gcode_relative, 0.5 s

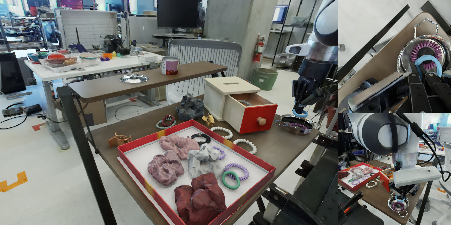R 476 -279 63, 2 -1 -100, -77 64 -2, 6. Camera 278 428 336, 69 -55 -46, -61 -79 4

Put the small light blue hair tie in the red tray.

G91 G1 X-0.4 Y0.4 Z-1.5 A0.0 B0.0 C0.0 S0.1
